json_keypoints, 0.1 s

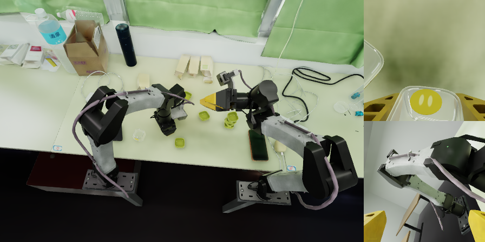R 226 -39 293, -11 99 7, 47 12 -88, 79. L 251 111 24, -1 0 -100, -84 -55 0, 48. Camera -161 25 852, 48 1 -88, 7 -100 2
{"right": {"points": [239.9, -158.1, 283.8, 203.2, -45.0, 335.8, 249.2, -33.3, 249.2]}, "left": {"points": [252.2, 111.3, 143.9, 223.0, 92.8, 24.1, 279.9, 130.0, 23.8]}}

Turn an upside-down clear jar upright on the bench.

{"right": {"points": [240.1, -158.0, 283.8, 203.1, -45.0, 335.7, 249.1, -33.3, 249.2]}, "left": {"points": [244.6, 111.7, 135.6, 218.1, 97.2, 16.0, 266.4, 127.7, 15.3]}}
